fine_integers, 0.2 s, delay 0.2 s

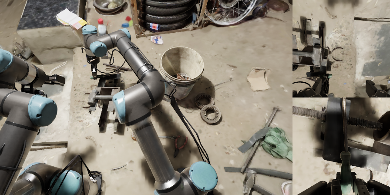R 648 248 140, -20 14 -97, -97 -16 17, 23. L 376 337 411, 44 1 -90, 0 100 1, 88. Camera -120 -47 1004, 56 -2 -83, -7 -100 -2
64752,24771,14022,23428,-20267,-3794,2324,37609,33683,41121,64,26824,94,8759

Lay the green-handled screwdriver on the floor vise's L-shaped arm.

64872,24702,13384,23416,-20262,-3786,3,37610,33683,41120,64,26824,95,8760
